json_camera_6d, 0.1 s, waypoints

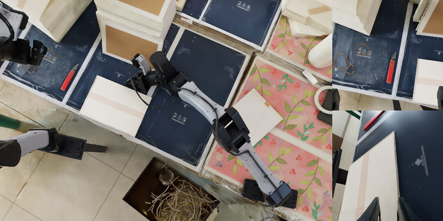R -147 -109 1058, -91 11 40, 29 -52 80, 19. L -407 -189 792, 10 -29 95, 97 23 -4, 98. Camera 1062, 0 -17 -99
{"right": {"position": [-0.147, -0.109, 1.058], "rotation": [-0.297, -0.846, -0.443, 0.287, -0.521, 0.804], "gripper": 0.019}, "left": {"position": [-0.407, -0.189, 0.792], "rotation": [0.204, -0.930, -0.307, 0.973, 0.226, -0.037], "gripper": 0.098}}

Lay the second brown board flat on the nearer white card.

{"right": {"position": [-0.127, -0.111, 1.041], "rotation": [-0.309, -0.833, -0.460, 0.268, -0.540, 0.798], "gripper": 0.019}, "left": {"position": [-0.407, -0.189, 0.792], "rotation": [0.200, -0.927, -0.316, 0.974, 0.222, -0.036], "gripper": 0.098}}
